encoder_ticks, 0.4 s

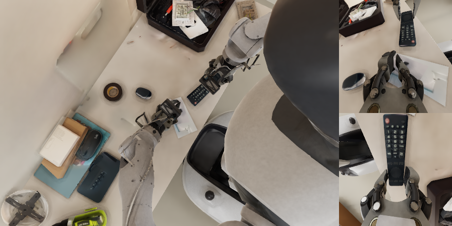R joints -98 -31 62 -130 -58 -25 59, 207 -170 36, 10 36 -93, 96 -26 0, 44. L joints 49 -56 -11 -76 88 -30 31, 278 -23 25, -10 -93 -35, -96 18 -21, 0. Camera 202 155 954, 9 -14 -99, -85 -52 0
938,1699,2756,573,1388,1762,2716,44,2610,1406,1923,1186,3052,1703,2401,0

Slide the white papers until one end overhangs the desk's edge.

938,1699,2756,573,1388,1762,2716,0,2709,1479,1903,1064,3007,1807,2295,0
